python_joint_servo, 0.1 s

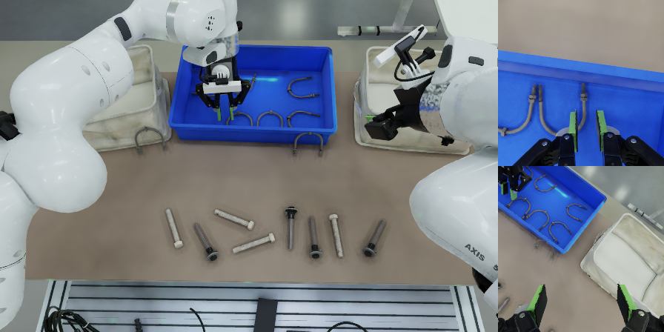R joints 14 -42 8 -151 -3 148 -12, 445 -233 291, 64 16 -75, 53 -80 28, 86. L joints -8 51 -28 -57 10 88 141, 606 89 48, -37 -3 -93, -13 99 2, 25. Camera -1 0 853, 49 3 -87, 2 -100 -2
right.servo_j([0.249, -0.735, 0.146, -2.632, -0.049, 2.585, -0.211])
right.gripper.move(0.086)
left.servo_j([-0.143, 0.889, -0.494, -0.999, 0.176, 1.534, 2.468])
left.gripper.move(0.025)

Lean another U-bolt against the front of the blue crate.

right.gripper.move(0.087)
left.servo_j([-0.156, 0.950, -0.495, -0.898, 0.162, 1.474, 2.474])
